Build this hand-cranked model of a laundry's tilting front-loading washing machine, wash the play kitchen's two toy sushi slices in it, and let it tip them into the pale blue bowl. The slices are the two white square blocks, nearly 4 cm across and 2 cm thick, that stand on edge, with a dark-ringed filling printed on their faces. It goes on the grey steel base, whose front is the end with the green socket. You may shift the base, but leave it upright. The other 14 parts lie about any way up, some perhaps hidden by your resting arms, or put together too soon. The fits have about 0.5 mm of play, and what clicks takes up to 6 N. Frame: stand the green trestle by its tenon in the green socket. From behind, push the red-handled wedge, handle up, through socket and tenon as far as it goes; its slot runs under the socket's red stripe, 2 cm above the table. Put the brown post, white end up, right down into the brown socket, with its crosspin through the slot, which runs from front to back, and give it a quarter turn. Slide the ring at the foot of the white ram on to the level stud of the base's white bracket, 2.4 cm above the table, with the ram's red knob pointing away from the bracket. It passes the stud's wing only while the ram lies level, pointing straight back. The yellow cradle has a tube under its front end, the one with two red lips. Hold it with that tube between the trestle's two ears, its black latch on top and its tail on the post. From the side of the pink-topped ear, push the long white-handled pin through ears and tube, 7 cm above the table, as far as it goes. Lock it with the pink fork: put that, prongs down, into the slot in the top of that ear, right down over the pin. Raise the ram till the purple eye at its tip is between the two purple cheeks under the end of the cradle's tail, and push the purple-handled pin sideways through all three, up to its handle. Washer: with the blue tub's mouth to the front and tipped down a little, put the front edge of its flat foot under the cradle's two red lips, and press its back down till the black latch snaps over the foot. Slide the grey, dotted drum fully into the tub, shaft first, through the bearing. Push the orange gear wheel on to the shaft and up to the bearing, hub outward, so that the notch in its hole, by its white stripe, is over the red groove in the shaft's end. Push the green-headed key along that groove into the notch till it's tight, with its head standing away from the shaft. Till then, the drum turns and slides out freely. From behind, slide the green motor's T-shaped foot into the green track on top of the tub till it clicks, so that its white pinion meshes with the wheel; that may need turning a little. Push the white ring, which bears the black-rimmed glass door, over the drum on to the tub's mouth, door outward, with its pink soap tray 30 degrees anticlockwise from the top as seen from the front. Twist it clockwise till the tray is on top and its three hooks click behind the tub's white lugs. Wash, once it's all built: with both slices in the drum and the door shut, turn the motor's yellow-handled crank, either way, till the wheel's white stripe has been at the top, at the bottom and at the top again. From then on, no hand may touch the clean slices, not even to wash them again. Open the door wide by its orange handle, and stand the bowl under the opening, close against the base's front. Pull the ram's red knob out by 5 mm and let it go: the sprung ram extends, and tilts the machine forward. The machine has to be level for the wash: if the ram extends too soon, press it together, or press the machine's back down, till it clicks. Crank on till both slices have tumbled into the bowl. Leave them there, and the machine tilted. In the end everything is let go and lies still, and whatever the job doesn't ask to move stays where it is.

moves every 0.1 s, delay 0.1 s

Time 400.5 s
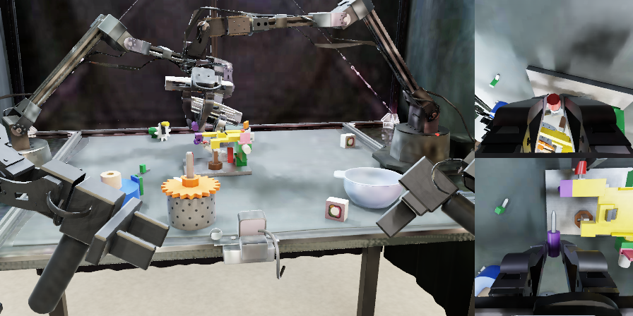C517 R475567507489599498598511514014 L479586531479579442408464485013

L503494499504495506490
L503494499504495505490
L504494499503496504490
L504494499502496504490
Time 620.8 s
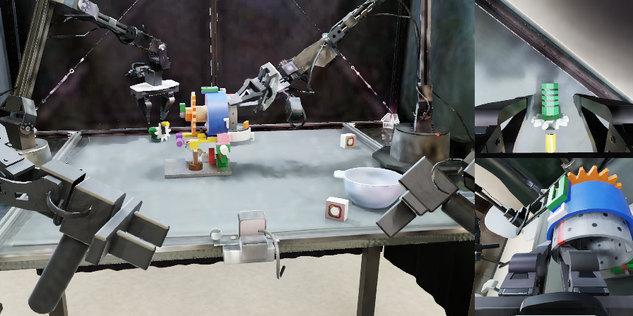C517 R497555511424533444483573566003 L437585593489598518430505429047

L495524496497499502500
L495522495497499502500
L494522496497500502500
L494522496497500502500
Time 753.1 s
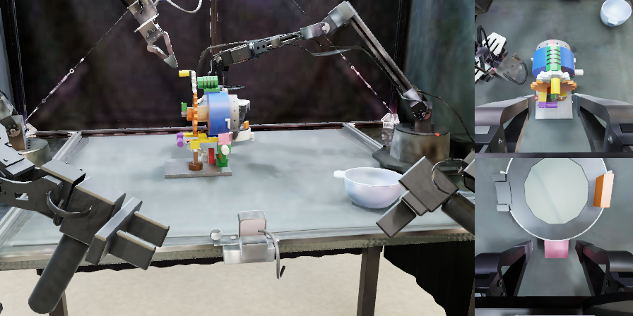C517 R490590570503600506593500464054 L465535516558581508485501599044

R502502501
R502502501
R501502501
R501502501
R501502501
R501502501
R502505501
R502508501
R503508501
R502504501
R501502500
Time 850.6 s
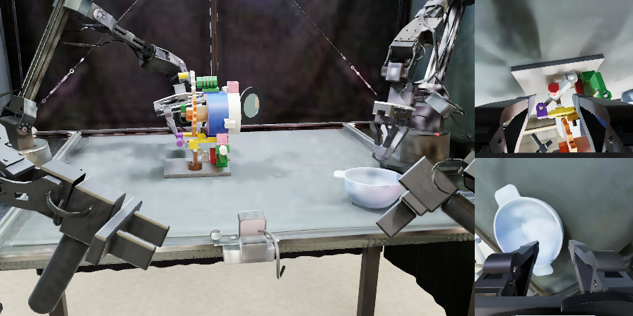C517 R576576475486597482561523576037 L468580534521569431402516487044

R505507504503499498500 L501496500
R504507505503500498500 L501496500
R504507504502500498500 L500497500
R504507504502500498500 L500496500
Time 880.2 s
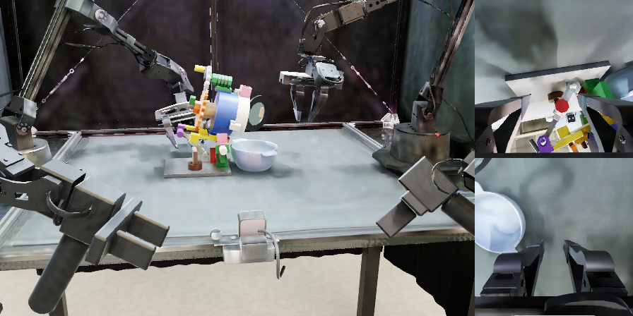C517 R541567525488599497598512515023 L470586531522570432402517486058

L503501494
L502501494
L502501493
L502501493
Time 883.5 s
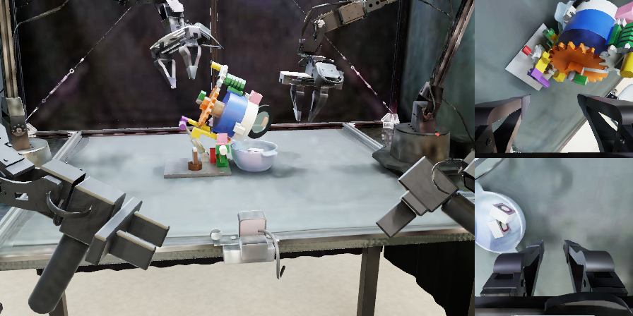C517 R541567525488599497598512515023 L468545523525592470429538558058

L509475496515513490500
L509475496515513490500
L509477497514513490500
L509478498513512491500
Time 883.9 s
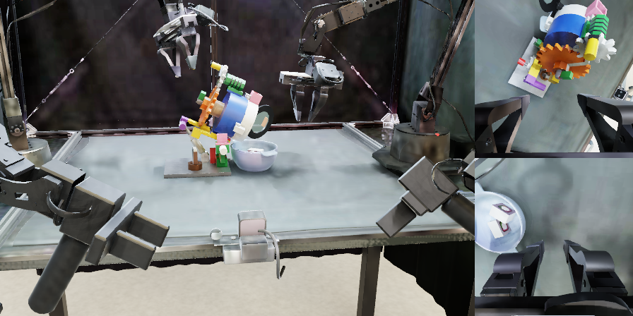C517 R541567525488599497598512515023 L470539521530593480443534575058

L509480499512510492500
L509481500512510492500
L513484501513511491500
L516486503514512491500
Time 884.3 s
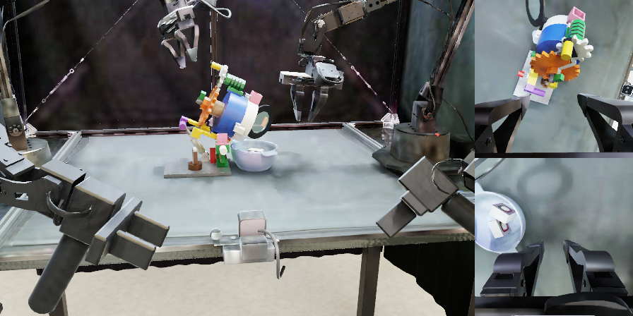C517 R541567525488599497598512515023 L472534520534593488456527586058

L519493504514513492500
L520499505513512493500
L515500505510508495500
L514500505509507495500
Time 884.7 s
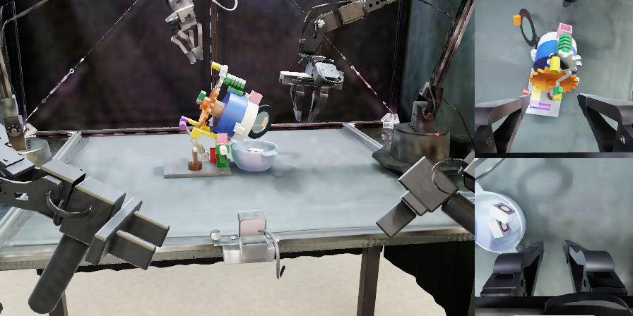C517 R541567525488599497598512515023 L477532521541591496472517594058

L513501505509508496500
L512501504507507496500
L510503503506506497500
L510502504507505497500
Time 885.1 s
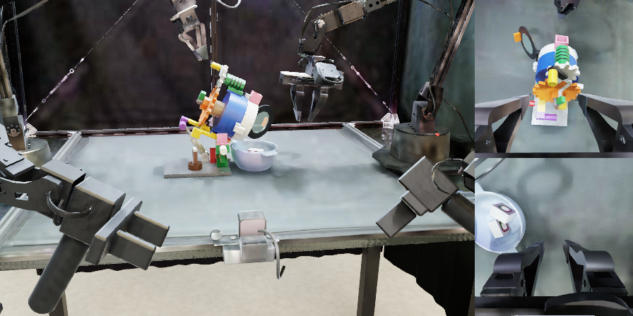C517 R541567525488599497598512515023 L481531522545589500481510598058

L508503503505504498500
L507503503504504498500
L506503503504504499500
L505501502503502499500
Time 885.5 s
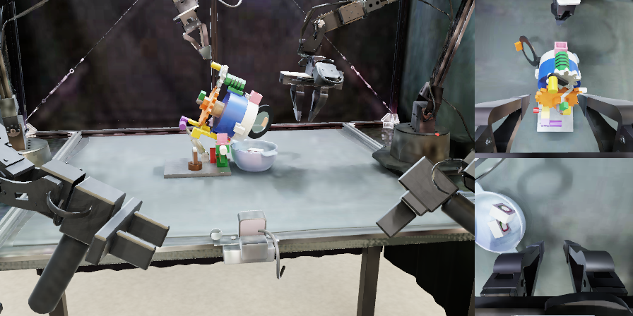C517 R541567525488599497598512515023 L483531522548588503486505599058

L503500502502501499500
L503499502
L503499502
L502500502
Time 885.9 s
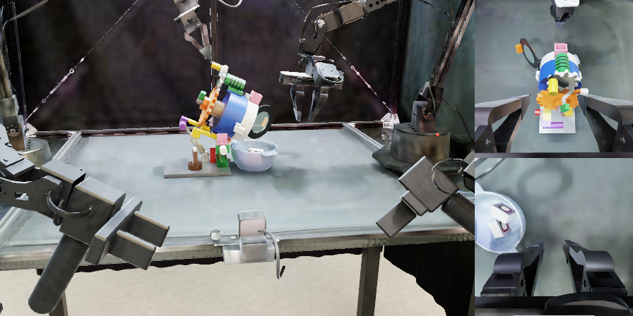C517 R541567525488599497598512515023 L484531523549587503488503599058

L502500502
L502500502
L502500502
L502500502
L502500502
L502500502
L502500502
L502500502
L502500502
L502500502
L502500501
L502501501
L504508501501500500478
L506513502501500501478
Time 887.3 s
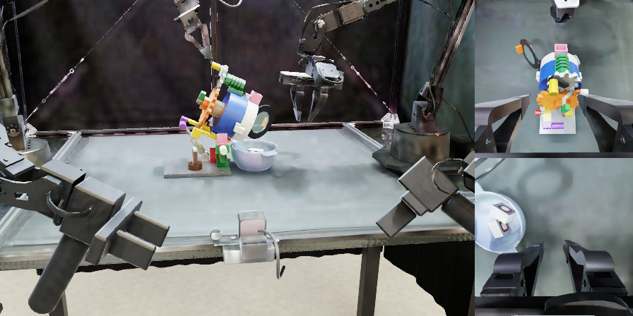C517 R541567525488599497598512515023 L484531523549587504488503599053

L505514501500500501488
L506514501
L506513502
L505512501
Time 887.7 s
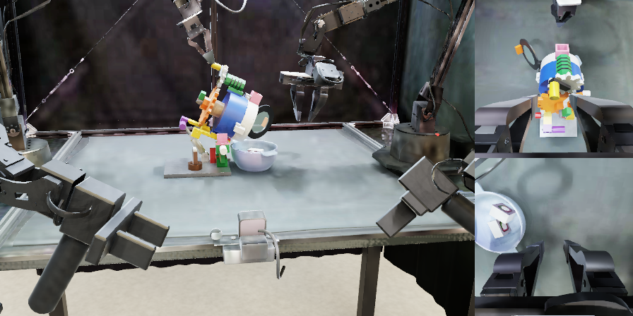C517 R541567525488599497598512515023 L486534523549587504488503599037

L505511500
L505510501
L505510501
L504509501
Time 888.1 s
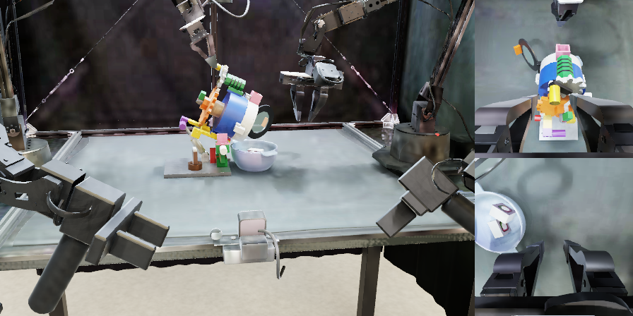C517 R541566525488599497598512515023 L487536523549587504487503599037

L503504500501500500500
L502501500
L501501500
L501501501
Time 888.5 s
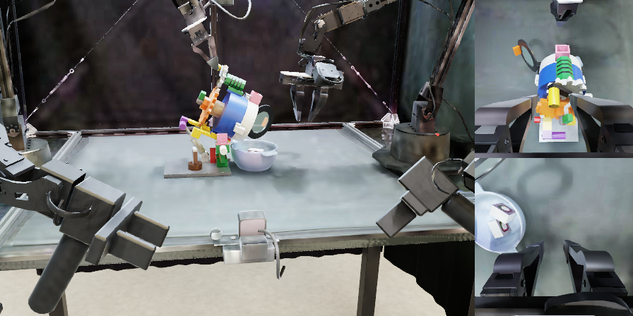C517 R541566525488599497598512515023 L488537523549587504488502599037

L501501501
L501501501
L502501501
L502501501
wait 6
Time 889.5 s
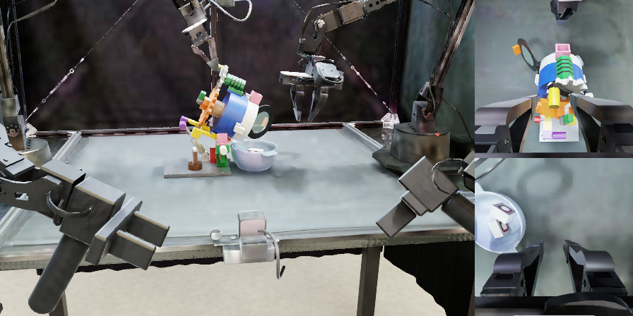C517 R541566525488599497598512515023 L488538523548587504488502599037

L500499501500500499464
L500498500500500499464
L500499501500500499478
L499500500500500500490
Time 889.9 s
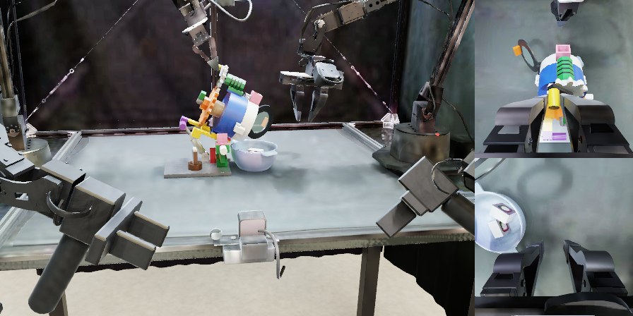C517 R541566525488599497598512515023 L488538523549587504488502599011

L499500500500500500490
L499500500500500500490
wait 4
L498501503
L496504505
L494508504
L492511503
L492513496
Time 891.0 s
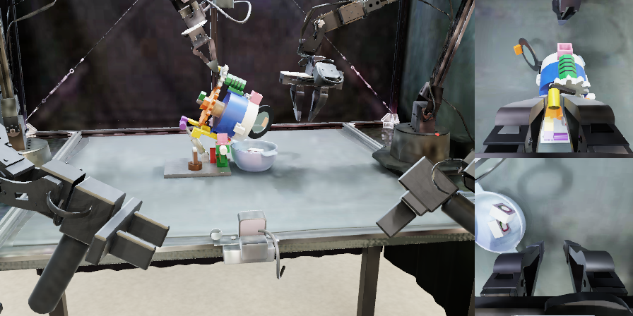C517 R541566525488599497598512515023 L488539524549587505488502599011

L492515491
L492515486
L494513480
L496509478
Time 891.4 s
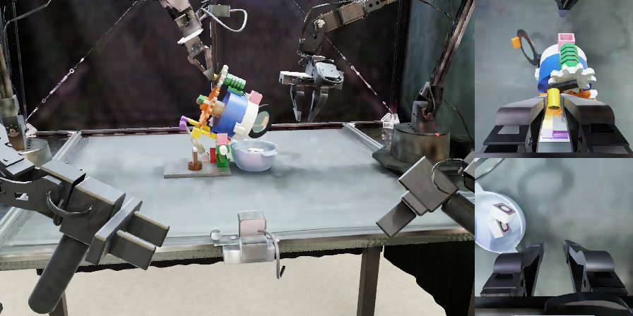C517 R541566525488599497598512515023 L485544523549587505487501599011

L498506476
L501499477
L503493479500501498490
L504493486
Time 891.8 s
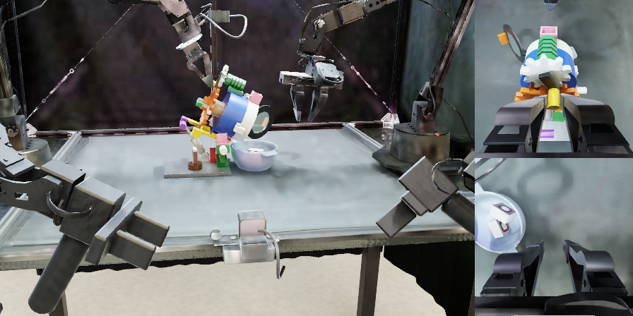C517 R541566525488599497598512515023 L485546515549587504488502599011

L504496490500500501490
L506492494
L507488495
L508486501
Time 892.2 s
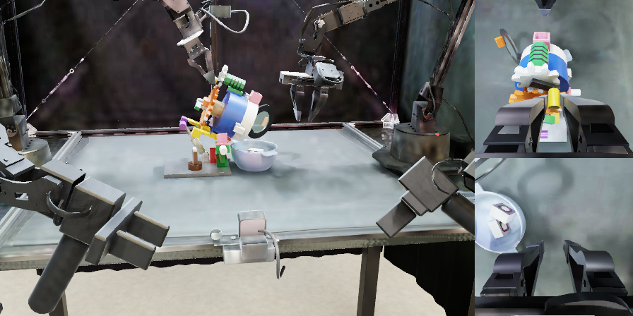C517 R541566525488599497598512515023 L487544513549587505487502599011

L508485506
L507485512
L505486517
L503489521
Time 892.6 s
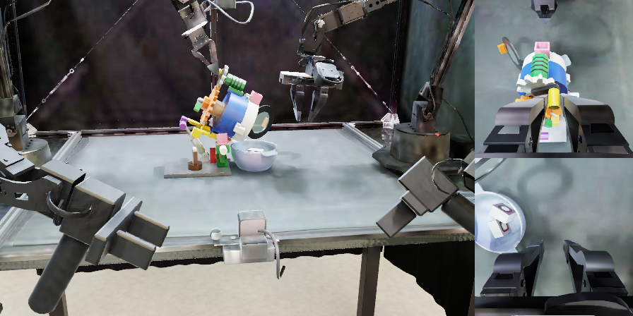C517 R541566525488599497598512515023 L489539514548587504488502599011

L502491522
L501496518
L500498516
L499499515
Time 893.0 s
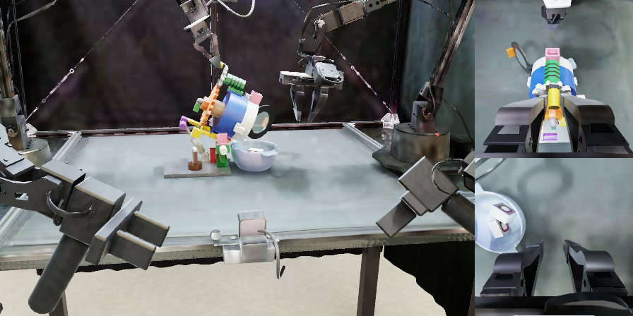C517 R541566525488599497598512515023 L490536519549587504488502599011

L499500515
L499500512
L497500509501499499491
L495501507
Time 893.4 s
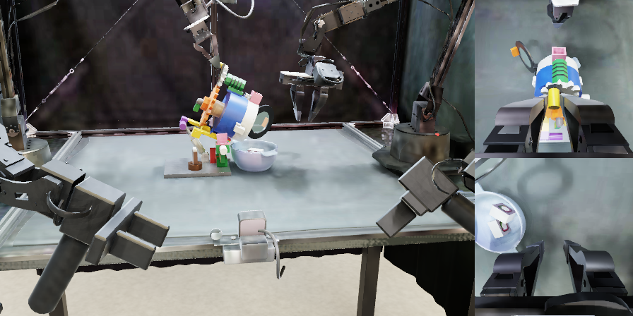C517 R541566525488599497598512515023 L489536522548587504488502599011

L495502505
L494503504
L496503504
L498503504
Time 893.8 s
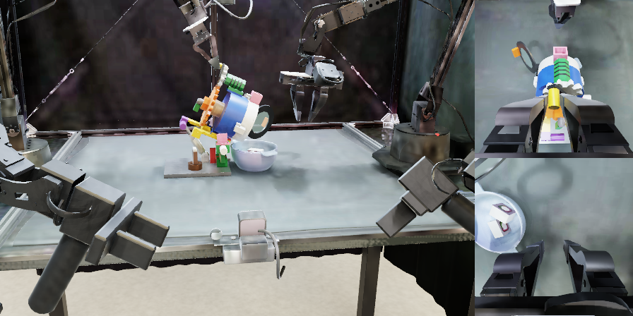C517 R541566525488599497598512515023 L489537522549587504488502599011

L498502503
L498502503
L498502503
L498502503
L498502503
L498502503
L498502503
L498502503
L498502503
L498502503
L498502503
L498502502
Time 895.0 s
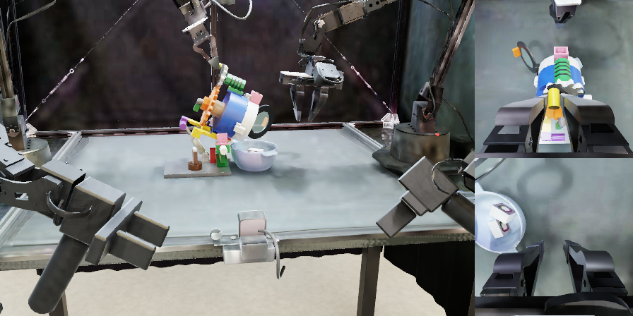C517 R541566525488599497598512515023 L489537523550587505488502599011

L498502502
L499501501
hold
hold
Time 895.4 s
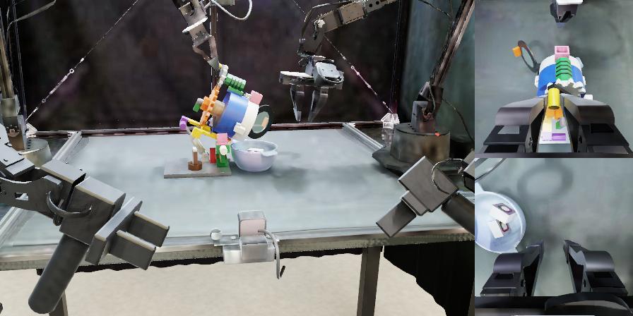C517 R541566525488599497598512515023 L488537523549587505488502599011

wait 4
L497504503
L496508505499500501491
L494507504500500500491
L494506500
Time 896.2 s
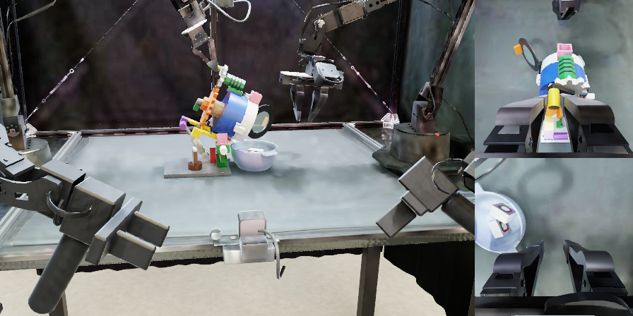C517 R541566525488599497598512515023 L487539524549587504488502599011

L494508494
L494510489
L495511483
L496511479
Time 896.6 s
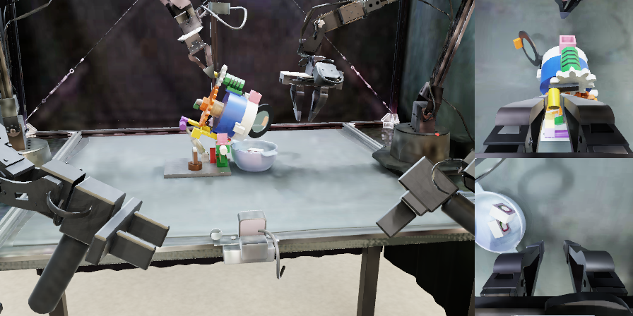C517 R541566525488599497598512515023 L485543524549587505487501599011

L498508475
L500505474
L503498474
L506492476500502498491
